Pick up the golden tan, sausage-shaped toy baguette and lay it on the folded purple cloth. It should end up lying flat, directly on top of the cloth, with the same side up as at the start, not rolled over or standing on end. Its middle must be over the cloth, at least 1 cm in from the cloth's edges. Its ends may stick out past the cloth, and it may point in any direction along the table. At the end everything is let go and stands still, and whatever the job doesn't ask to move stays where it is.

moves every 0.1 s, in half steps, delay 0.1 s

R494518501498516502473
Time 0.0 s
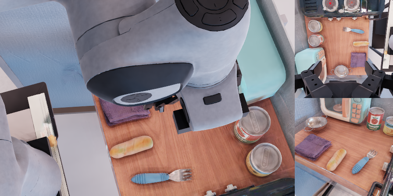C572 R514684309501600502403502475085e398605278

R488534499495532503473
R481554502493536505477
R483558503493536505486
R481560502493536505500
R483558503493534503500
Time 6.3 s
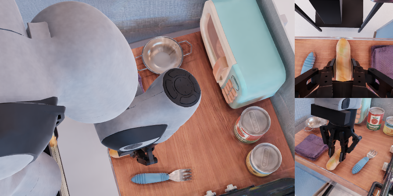C572 R490762307473596492470499595030e455600294

R494442517
R495462515
R497490505
R499510496
R503506496
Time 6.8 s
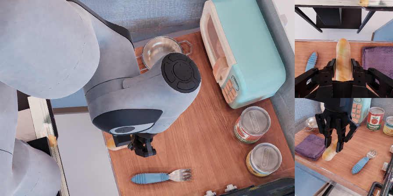C572 R489755309473596492470499595030e442597296

hold
hold
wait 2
R494492529
R488486557
R487486554
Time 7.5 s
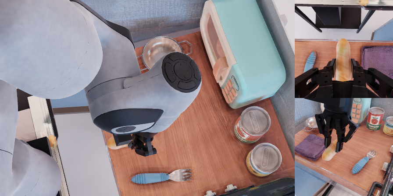C572 R489754312473596492470499595030e443597296

R487494550
R487502552
R485502572
R487500552
R493512531
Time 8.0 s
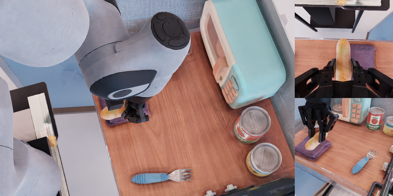C572 R485752329474596492470500595030e443598299

R495522525
R495524532
R497518526
R496512518
R498510512
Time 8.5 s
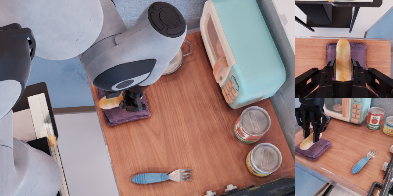C572 R484756334473596492470500595030e449599301

R499510506
R501512504
R499516504
R501518504
R501516504
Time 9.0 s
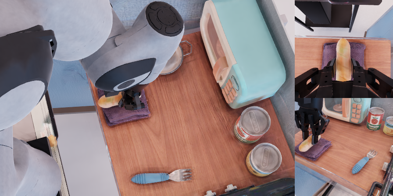C572 R483759335473596492470500595030e454600301

R502508502
hold
hold
hold
R500498502500498500528
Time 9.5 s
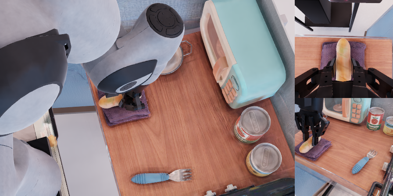C572 R483760335473596492470500595030e456601301

R500498502500498500528
R502496500500500500528
R502494500500500500520
R506480501500500500511
R507466504
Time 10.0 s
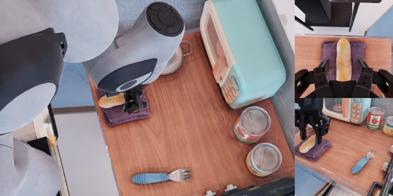C572 R484759335474596492470500595058e452600301

R513440507
R517424508
R519422508
R515430507
R507466504
